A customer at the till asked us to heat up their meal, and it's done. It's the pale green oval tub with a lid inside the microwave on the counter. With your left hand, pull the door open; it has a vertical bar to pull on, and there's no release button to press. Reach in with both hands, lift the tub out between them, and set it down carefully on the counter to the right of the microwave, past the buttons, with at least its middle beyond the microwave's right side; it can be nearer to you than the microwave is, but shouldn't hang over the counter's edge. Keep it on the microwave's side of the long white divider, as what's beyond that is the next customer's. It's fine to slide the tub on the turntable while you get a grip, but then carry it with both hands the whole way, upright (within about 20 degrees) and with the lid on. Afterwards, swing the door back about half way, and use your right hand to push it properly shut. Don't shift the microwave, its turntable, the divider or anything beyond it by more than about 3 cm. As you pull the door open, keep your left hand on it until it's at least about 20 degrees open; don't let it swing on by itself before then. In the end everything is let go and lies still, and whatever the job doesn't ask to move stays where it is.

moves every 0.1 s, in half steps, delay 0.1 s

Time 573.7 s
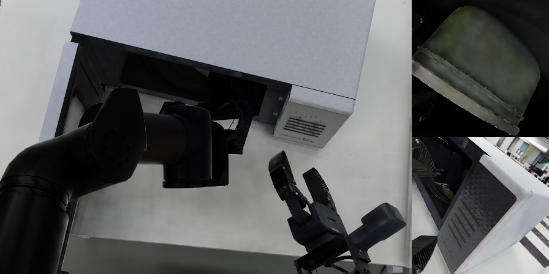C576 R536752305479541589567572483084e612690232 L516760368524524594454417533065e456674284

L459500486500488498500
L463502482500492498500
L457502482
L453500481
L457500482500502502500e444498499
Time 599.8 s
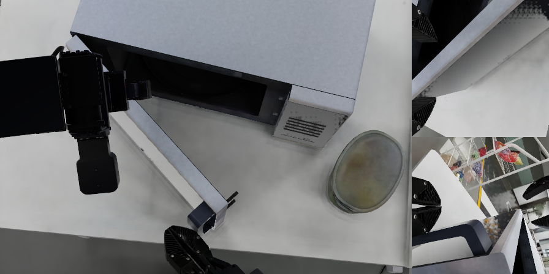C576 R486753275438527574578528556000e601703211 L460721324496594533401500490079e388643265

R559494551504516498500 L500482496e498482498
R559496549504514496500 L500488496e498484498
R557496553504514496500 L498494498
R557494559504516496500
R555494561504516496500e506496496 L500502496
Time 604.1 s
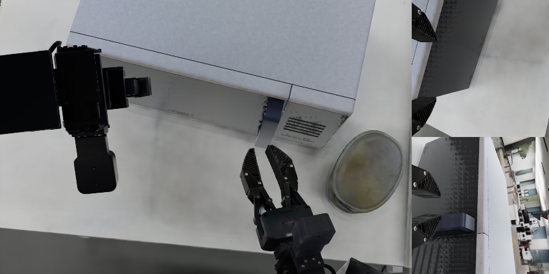C576 R520738302475526593596516521034e609697211 L460718323497594534400500490079e388641264

R492478464498498500525
R493498482498498500514
R496504492498498500505
R496504492
R496506492e497502490
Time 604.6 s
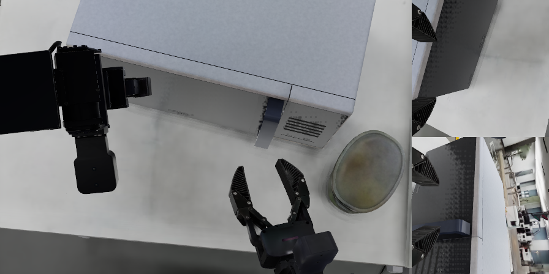C576 R519735299475526593596516522059e612695208 L460718323497594534400500490079e388641264

R496506492
R498502496
hold
hold
hold
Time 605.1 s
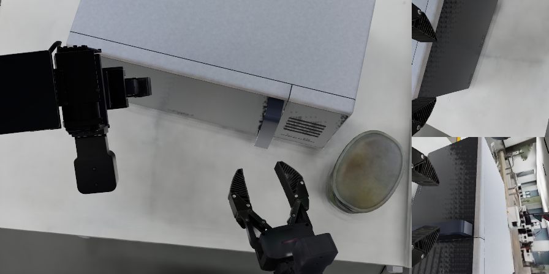C576 R519735298474526593596517522059e612695208 L460718323497594534400500490079e388641264

hold
hold
hold
hold
hold
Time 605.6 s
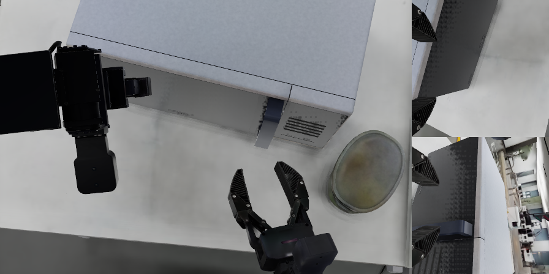C576 R519735298474527593596517522059e612695207 L460718323497594534400500490079e388641264

hold
hold
hold
hold
hold
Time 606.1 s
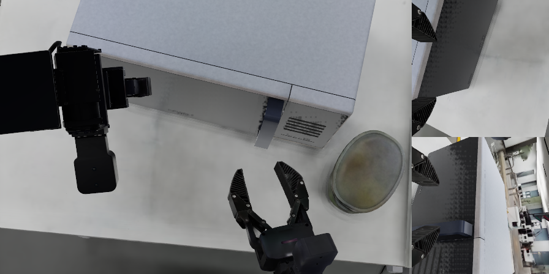C576 R519735298474527593596517522059e612695207 L460718323497594534400500490079e388641264

done
